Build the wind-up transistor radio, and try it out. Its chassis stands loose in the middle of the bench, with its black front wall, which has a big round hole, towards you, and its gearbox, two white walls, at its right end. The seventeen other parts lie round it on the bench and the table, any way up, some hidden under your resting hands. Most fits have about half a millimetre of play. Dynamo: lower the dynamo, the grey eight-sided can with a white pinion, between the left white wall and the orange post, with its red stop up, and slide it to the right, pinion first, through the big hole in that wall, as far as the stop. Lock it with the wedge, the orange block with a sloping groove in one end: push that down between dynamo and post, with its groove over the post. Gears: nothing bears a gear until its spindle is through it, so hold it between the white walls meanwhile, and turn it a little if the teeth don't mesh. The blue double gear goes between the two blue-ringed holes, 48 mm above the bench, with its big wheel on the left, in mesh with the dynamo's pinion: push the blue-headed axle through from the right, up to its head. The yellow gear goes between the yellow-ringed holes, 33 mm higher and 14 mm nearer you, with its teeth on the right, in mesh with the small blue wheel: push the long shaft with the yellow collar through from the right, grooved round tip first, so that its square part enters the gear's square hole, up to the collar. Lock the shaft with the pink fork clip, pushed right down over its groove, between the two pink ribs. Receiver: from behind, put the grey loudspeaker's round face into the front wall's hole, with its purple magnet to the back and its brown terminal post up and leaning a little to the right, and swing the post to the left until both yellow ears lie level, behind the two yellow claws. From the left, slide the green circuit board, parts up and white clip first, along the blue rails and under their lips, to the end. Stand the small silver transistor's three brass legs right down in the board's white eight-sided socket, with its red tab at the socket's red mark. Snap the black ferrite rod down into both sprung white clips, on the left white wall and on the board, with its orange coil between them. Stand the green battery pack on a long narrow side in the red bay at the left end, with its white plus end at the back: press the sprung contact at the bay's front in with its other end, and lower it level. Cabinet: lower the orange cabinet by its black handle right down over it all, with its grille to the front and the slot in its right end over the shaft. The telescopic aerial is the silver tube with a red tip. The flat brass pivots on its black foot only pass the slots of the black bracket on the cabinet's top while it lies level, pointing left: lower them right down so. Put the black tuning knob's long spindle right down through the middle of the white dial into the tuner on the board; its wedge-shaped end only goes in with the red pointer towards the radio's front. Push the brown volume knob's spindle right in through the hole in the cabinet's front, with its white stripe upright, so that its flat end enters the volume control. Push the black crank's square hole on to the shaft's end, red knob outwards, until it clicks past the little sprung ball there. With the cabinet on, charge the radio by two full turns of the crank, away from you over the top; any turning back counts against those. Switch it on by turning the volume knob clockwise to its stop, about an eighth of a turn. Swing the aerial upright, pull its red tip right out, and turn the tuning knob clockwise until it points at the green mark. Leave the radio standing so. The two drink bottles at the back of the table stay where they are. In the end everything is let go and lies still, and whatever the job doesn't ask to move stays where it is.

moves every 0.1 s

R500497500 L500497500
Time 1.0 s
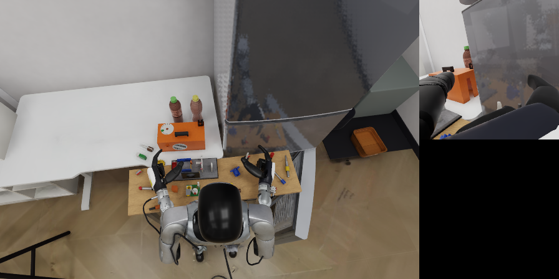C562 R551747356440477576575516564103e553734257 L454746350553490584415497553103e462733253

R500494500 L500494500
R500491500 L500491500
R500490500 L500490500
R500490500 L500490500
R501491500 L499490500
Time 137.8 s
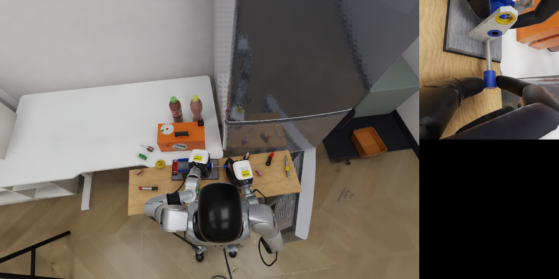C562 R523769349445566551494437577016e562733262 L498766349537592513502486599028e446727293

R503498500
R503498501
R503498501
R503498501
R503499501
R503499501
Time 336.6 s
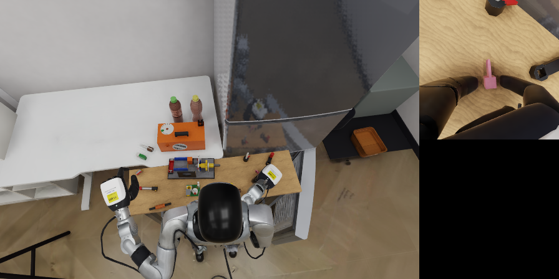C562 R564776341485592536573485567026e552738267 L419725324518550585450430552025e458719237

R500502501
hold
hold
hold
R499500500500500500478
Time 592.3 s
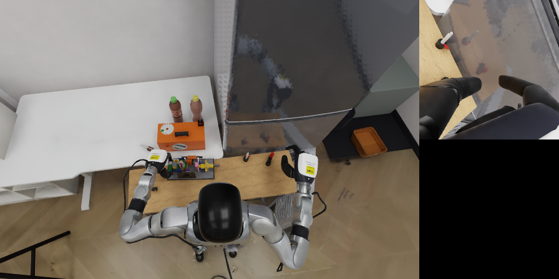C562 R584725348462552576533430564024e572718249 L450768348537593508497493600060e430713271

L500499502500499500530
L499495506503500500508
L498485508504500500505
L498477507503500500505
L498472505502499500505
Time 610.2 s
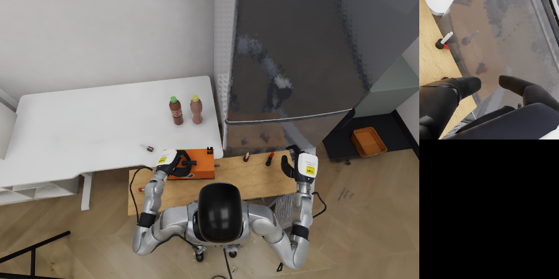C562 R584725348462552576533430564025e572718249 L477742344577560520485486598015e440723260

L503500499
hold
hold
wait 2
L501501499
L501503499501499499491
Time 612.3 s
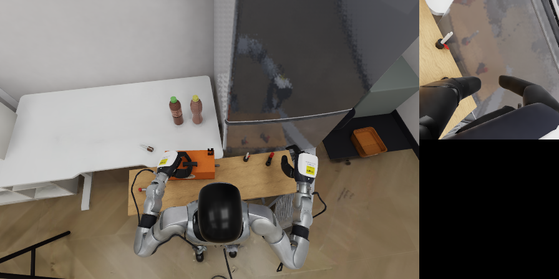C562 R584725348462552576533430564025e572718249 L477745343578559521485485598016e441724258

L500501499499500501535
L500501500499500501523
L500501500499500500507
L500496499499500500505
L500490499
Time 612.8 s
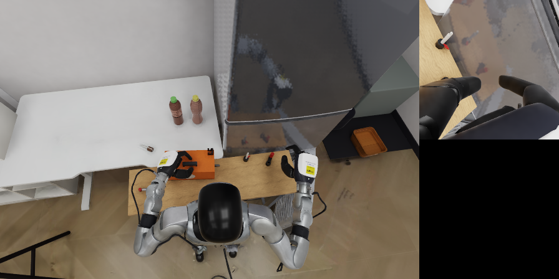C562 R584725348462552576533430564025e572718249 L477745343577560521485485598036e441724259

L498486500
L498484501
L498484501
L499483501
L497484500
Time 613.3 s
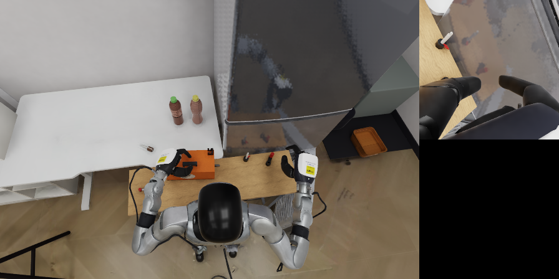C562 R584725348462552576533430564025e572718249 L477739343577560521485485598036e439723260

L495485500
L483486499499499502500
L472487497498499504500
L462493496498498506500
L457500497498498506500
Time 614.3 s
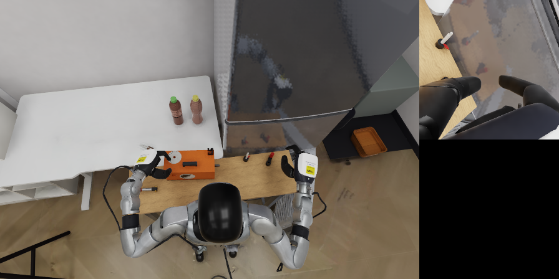C562 R584725348462552576533430564025e572718249 L454738339568571517487489599036e435716258

L468507496498499504500
L464509494497499505500
L459510493497499506500
L458511492498499506500
L458511490498499507500
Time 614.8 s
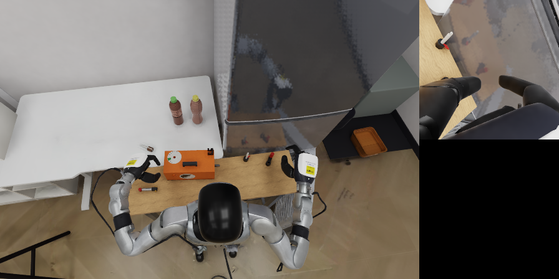C562 R584725348462552576533430564025e572718249 L439744335562578512489494599036e433713259

L457512488497499507500
L458512486497499507500
L459512484497499507500
L461513481496499507500
L472506488498498505500
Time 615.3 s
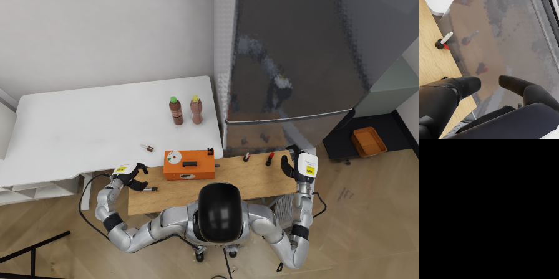C562 R584725348462552576533430564025e572718249 L425752328553585504491501600036e431711262

L480512489499498503500
L486518489500498503500
L487522487499498503500
L490517489499498502500
L494514495
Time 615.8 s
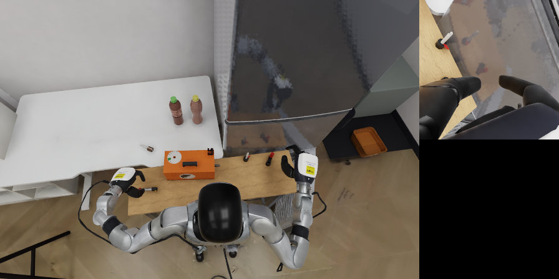C562 R584725348462552576533430564025e572718249 L421760322549587501491503600036e431712262

L498512499
L500511500
L499508500
L498506501
L498504502
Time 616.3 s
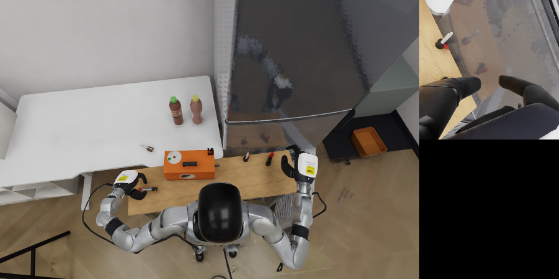C562 R584725348462552576533430564025e572718249 L422766321549587501491504600037e432714262

L500503502
L501502502501499499500
L503500502501500499500
L500499502
L498497502
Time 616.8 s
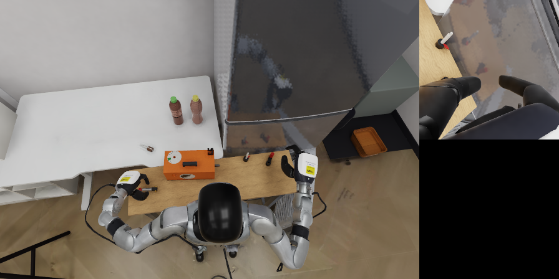C562 R584725348462552576533430564025e572718249 L424768321549587500492504600037e433715262

L497496502
L496496502
L496496502
L496496502
L496496502
L497496503
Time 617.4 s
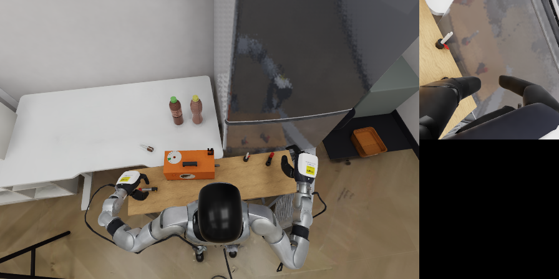C562 R584725348462552576533430564025e572718249 L424768321549587501492504600037e433715262

L498497502
L499498501
hold
hold
hold
hold
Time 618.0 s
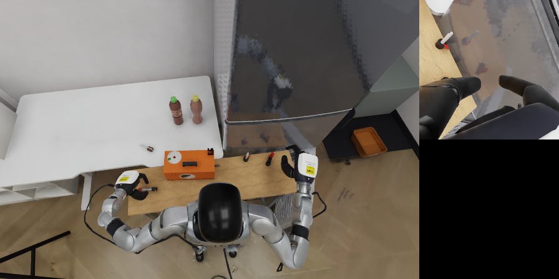C562 R584725348462552576533430564025e572718249 L423767322550587502491503600037e433715262

L502506500500501500490
L503512500500501500490
L503516499
L504518496
L504515496
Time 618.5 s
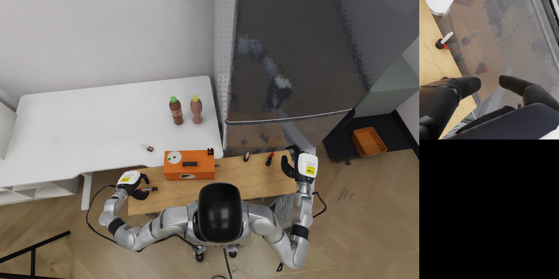C562 R584725348462552576533430564025e572718249 L424770322549587503491502600034e433716263

L504513497
L504511498
L504512498
L504512498
L503510497
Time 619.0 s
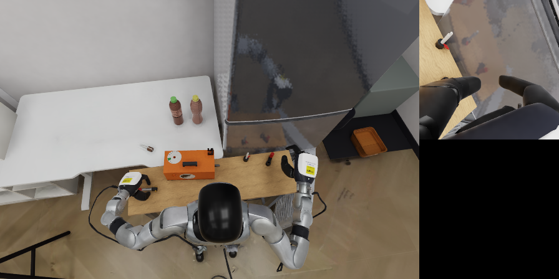C562 R584725348462552576533430564025e572718249 L424773322549587503491502600034e434717264

L503507497
L503505497
L503504498
L503504498
L503504498
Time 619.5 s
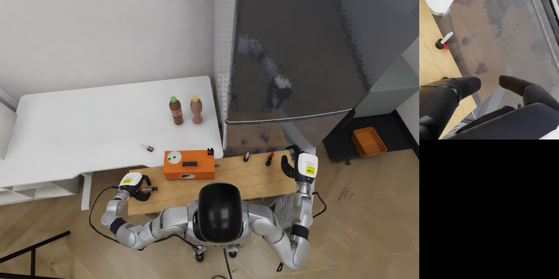C562 R584725348462552576533430564025e572718249 L425775322549587502491502600034e434717265

L502503498
L501502499
hold
hold
hold
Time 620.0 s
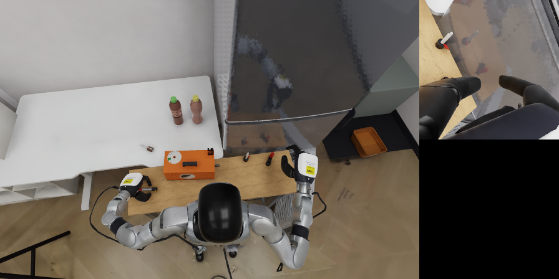C562 R584725348462552576533430564025e572718249 L425775322550587502492503600034e434718265

hold
L500501500
hold
L500502500
hold
L500502500
hold
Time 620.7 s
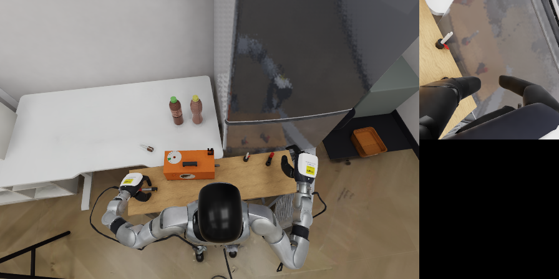C562 R584725348462552576533430564025e572718249 L425776322550587502492502600034e434718265

L501502500
L501503499
L500500500
hold
hold
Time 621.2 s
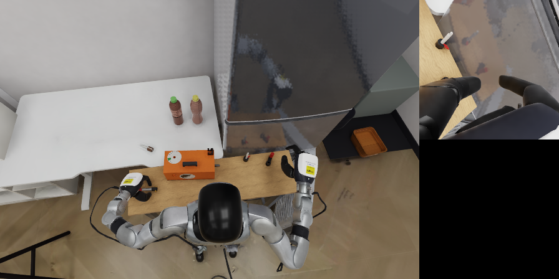C562 R584725348462552576533430564025e572718249 L425776322550587502492502600033e434718265

hold
L500501499500500500492
L500501499500499500492
hold
hold
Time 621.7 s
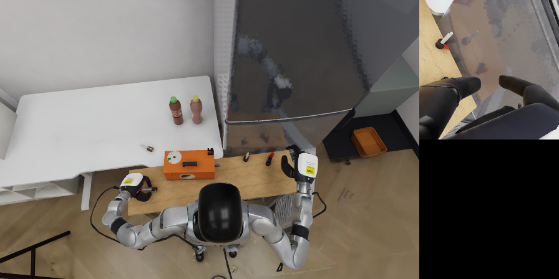C562 R584725348462552576533430564025e572718249 L425776322550587502491503600024e434718265

hold
hold
L500500500500500500480
L500500500500500500480
L500500500500500500495
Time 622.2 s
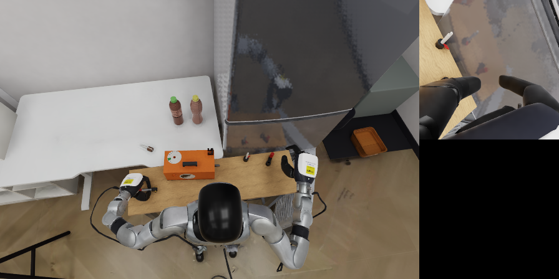C562 R584725348462552576533430564025e572718249 L425776322550587502491503600012e434718265

L500500500500500500495
L500500500500500500495
hold
L499490500
L498482500
L497467503
L496457508
L500445515
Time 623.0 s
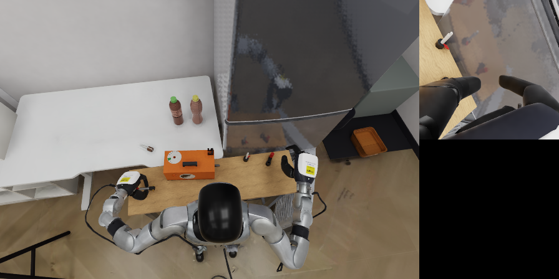C562 R584725348462552576533430564025e572718249 L424766321550587501491505599012e433714261

L505438522503500500495
L517438528503500500495
L526442532503499500495
L536450532
L540455533502499501495
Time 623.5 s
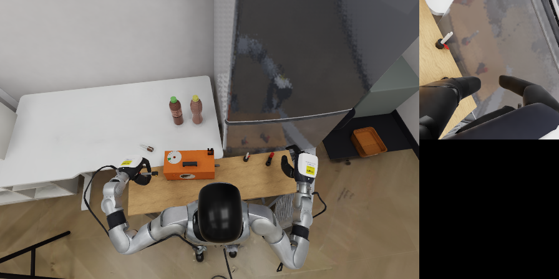C562 R584725348462552576533430564025e572718249 L433743333549587502492502600012e430708261

L538466528
L534475524502498501495
L530482520501497501495
L517488514501497502495
L517489515501498502495
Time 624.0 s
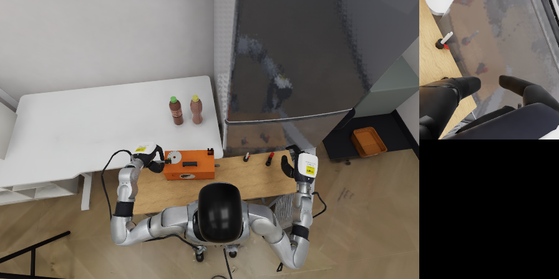C562 R584725348462552576533430564025e572718249 L448733342549587503492501600012e428705267

L520488518502498502495
L527484523503498502495
L518490517502497502495
L518493516502496502495
L521492519503497502495
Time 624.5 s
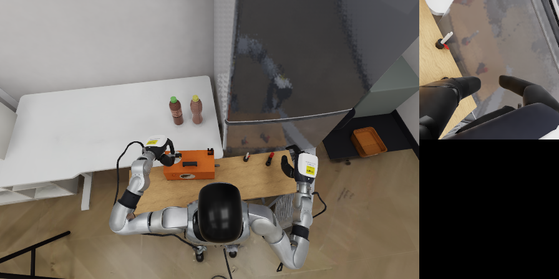C562 R584725348462552576533430564025e572718249 L461728348550587503493501600012e426701277

L527489523504497502495
L518495517502497502495
L518500516501496502495
L521499518502496502495
L528495523504497502495
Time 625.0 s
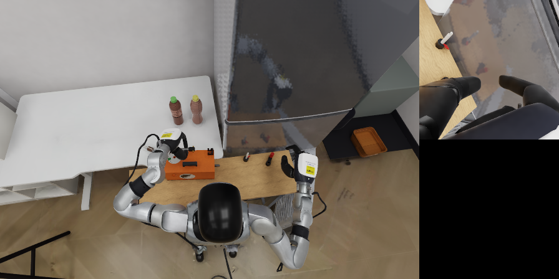C562 R584725348462552576533430564025e572718249 L476726354551586503494500600012e428698292

L517498518503496503495
L517500518504497502495
L522497521506497502495
L530493524508498501495
L520493524507497502495
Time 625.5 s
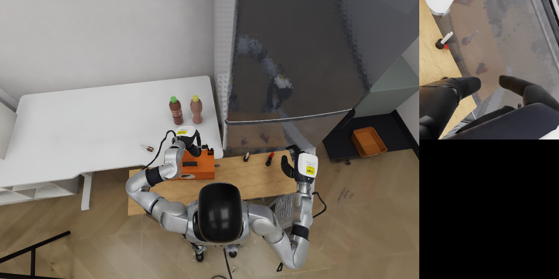C562 R584725348462552576533430564025e572718249 L490728358551586500497502600012e436699306

L512500521507496501495
L508502521508496501495
L508501520509497501495
L503496519509497501495
L498494515507498501495
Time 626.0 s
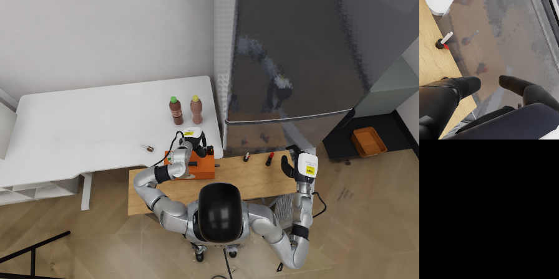C562 R584725348462552576533430564025e572718249 L495735359551586500495503600012e440702310

L495493512506498501495
L495493510505498501495
L496492509505498501495
L496492508504498501495
L496494507504499501495
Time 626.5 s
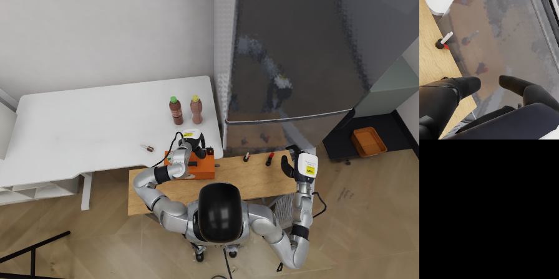C562 R584725348462552576533430564025e572718249 L494737358550587498494506600012e440703310

L497494507504499501495
L498492509505499501495
L499488511506499501495
L499488512507499501495
L500487512507499500495
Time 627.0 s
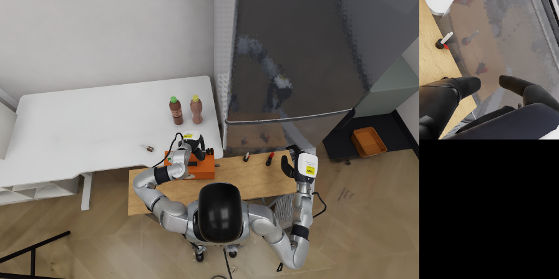C562 R584725348462552576533430564025e572718249 L493739357549587495494509599012e440703309

L500486513507499500495
L500485513508499500495
L499487512507499501495
L498491509505499500495
L499495505
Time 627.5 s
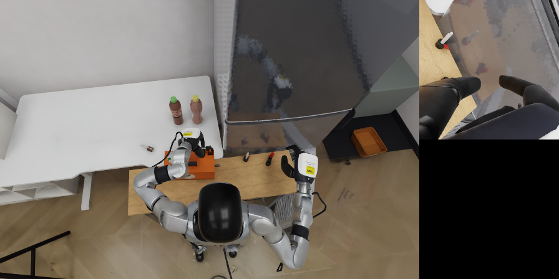C562 R584725348462552576533430564025e572718249 L493736360549587500494503600012e440703310

L500498502
L500499502
hold
hold
hold
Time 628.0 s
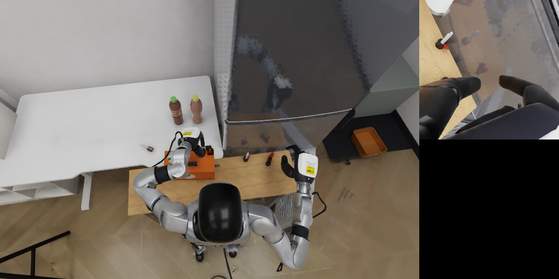C562 R584725348462552576533430564025e572718249 L493735360549587501493502600012e440703310

hold
L500505499498500500495
L500508499496499500495
L500511499495499500495
L500513498494499500495
L500509497496500500495
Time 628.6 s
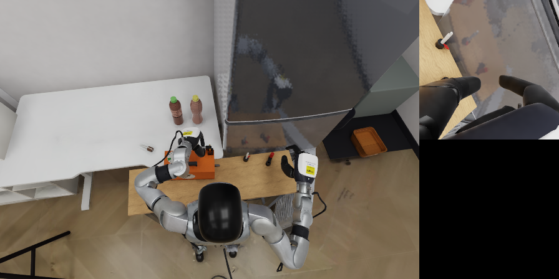C562 R584725348462552576533430564025e572718249 L493737361549587500492505600012e441704310

L500510496496500501495
L500511496
L500512497
L500508498
L500505498
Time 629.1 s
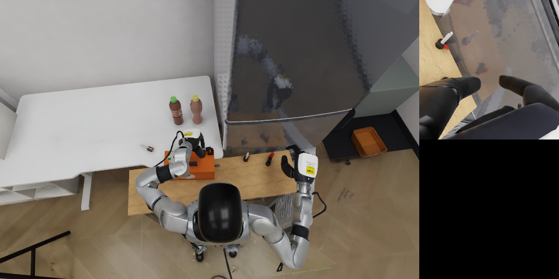C562 R584725348462552576533430564025e572718249 L493740361549587498491508599012e441705310

L499503498
L500503498
L500502498
L500502498
L499502498
L499501499
L500501499
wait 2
L501502499500501499495
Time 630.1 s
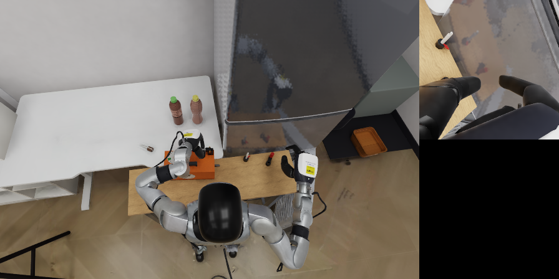C562 R584725348462552576533430564025e572718249 L493741360549587497492508599012e441705310

L501503500
L501503500
L501504500
L500505500
L500505501
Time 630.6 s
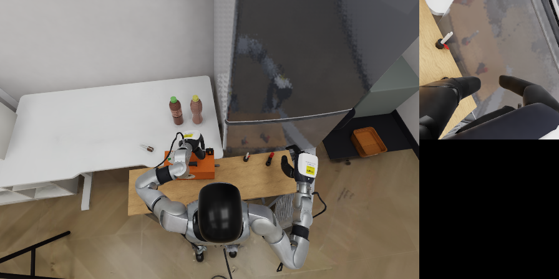C562 R584725348462552576533430564025e572718249 L493743360549587497492508599012e441706309

L500503501
hold
hold
hold
L500502500
L499503500499499501495
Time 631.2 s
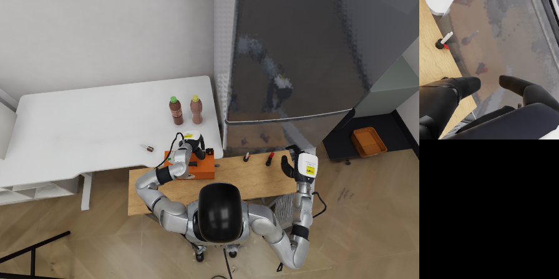C562 R584725348462552576533430564025e572718249 L493744360549587497492508599012e441707309

L500504501
L499506500
L499507499
L500500500
L500500500500500500495
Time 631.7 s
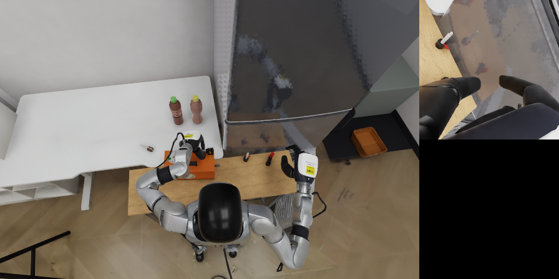C562 R584725348462552576533430564025e572718249 L493744361549587497492508599012e441707309

hold
hold
hold
hold
L500499500500499503495
L499497501499499506495
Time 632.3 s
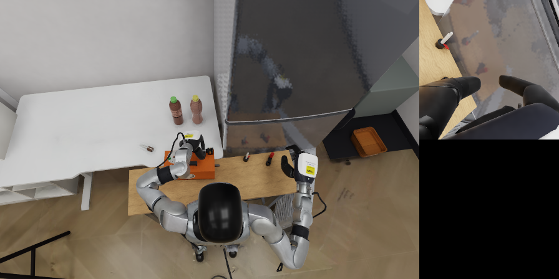C562 R584725348462552576533430564025e572718249 L493744361547588497491508599012e442707310

L499499500499499505495
hold
L499501500500500498495
L498502500500500495495
L499502500500500493495
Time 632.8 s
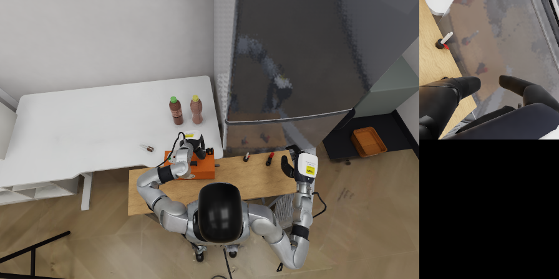C562 R584725348462552576533430564025e572718249 L493744361547588497492508599012e442706310

L499503500499500493495
L499502500499500496495
hold
L499501500499499502495
L500501500500499505495
